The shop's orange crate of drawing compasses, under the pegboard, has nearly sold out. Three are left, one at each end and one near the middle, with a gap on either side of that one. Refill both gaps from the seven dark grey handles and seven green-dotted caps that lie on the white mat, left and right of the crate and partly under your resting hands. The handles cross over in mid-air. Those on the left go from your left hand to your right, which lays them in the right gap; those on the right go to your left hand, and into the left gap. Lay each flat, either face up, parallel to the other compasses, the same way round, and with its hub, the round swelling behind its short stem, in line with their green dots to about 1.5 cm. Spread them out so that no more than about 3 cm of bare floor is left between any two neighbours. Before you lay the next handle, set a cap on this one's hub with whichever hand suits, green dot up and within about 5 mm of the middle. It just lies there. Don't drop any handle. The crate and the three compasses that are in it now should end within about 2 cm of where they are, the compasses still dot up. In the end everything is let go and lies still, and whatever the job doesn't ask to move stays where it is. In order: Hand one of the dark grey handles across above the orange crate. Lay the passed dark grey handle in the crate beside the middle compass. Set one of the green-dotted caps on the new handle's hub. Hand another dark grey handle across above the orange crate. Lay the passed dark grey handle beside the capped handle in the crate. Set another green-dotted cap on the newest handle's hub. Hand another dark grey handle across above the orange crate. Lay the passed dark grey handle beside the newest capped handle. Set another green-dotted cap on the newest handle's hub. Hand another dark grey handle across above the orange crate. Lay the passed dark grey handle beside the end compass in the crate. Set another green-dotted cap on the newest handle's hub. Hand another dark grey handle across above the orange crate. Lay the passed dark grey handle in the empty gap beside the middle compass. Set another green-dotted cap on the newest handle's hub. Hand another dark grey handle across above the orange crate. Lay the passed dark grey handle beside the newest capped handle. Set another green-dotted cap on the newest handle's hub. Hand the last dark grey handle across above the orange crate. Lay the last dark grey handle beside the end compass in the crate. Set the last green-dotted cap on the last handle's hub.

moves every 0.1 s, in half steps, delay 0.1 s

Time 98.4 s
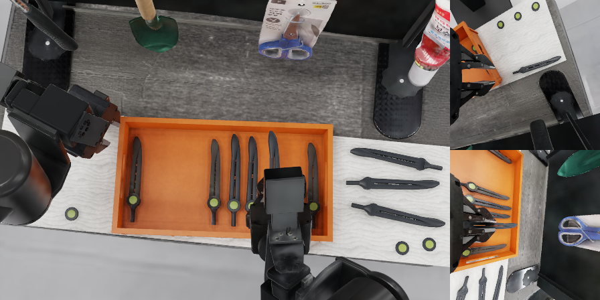C578 R518722287501570571600498500013e569660184 L454717305509599514545483588025e401641230

R502502504498508504490 L484506503498496500500e494490506
L486502503
L494500502
L500500500
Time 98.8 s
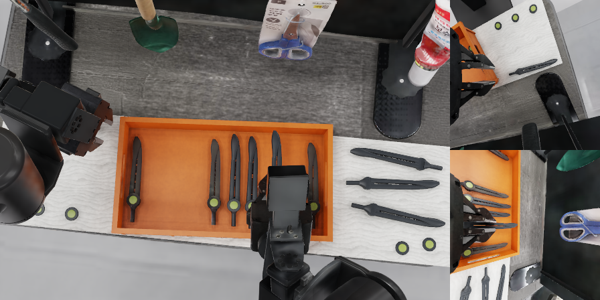C578 R518722287502571571600500497013e567661184 L452717305509599514543484589025e400640230

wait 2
R500516502 L488504503498496502500
R500534504 L474504508498492502500
R498540502 L455506515496488502500
R496534502 L443508518496486502500
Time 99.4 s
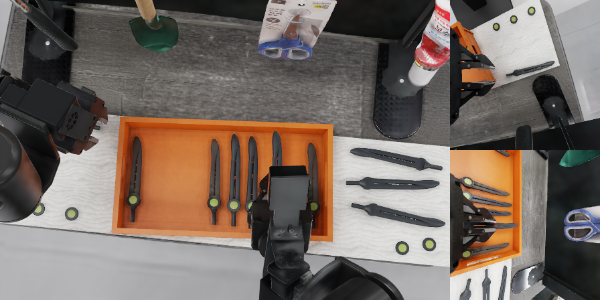C578 R518727288502571571600500496013e566661184 L448718306507599512540486591025e400640230

R496528502 L435508522496484502500
R498524502 L435508522496484502500
R498514500 L433508523496484502500
R498508500 L435508522496482502500
